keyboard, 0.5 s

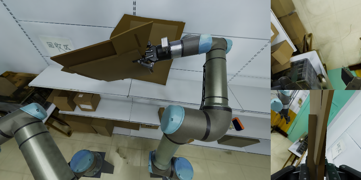R 6 288 459, -94 31 11, -9 -56 83, 26. L -655 552 197, -41 88 23, -46 2 -89, 87. Camera 1184, 2 76 65, 100 -3 0

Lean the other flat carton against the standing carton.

R> d26 r4 w14 k4 e1 j2 x25
